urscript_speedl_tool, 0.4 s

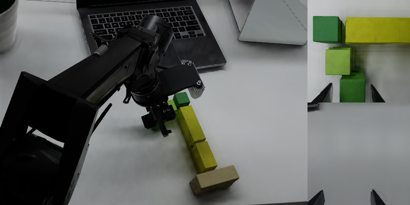R 452 574 360, -9 71 70, 99 0 13, 50. L 134 656 418, 40 91 13, 32 -1 -95, 41. Camera 708, 16 82 55, 98 -19 0

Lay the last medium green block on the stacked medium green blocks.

speedl(in_tool([0.000, 0.000, 0.000, 0.00, 0.00, 0.00]), a=5) # right
rq_move(109) # right
speedl(in_tool([-0.094, 0.024, -0.141, 0.30, 0.17, -0.61]), a=5) # left
rq_move(109) # left
